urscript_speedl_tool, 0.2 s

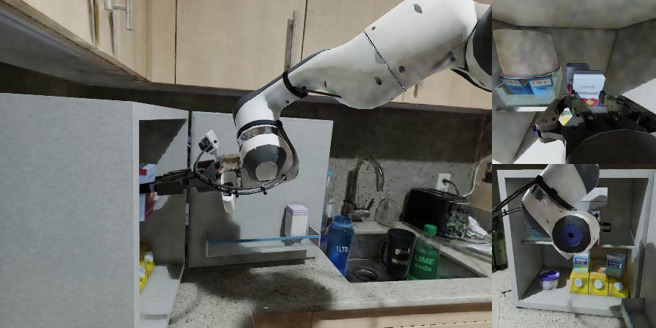R -218 164 601, -98 19 -5, -5 -1 100, 57. Camera 489, 1 17 99, 100 -6 0

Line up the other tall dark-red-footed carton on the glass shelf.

speedl(in_tool([-0.003, -0.015, 0.075, 0.04, 0.00, -0.02]), a=5)
rq_move(203)
